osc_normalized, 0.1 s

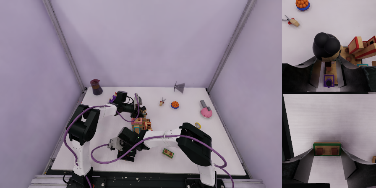R 156 108 21, 1 53 -85, 100 0 1, 63. L 395 15 100, 7 -95 -32, -100 -7 0, 31. Camera -126 16 825, 70 2 -71, 2 -100 -1

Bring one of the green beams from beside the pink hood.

[0.000, 0.000, 0.000, 0.000, 0.000, 0.000, 0.35, 0.000, 0.000, 0.000, 0.000, 0.000, 0.000, 1.00]
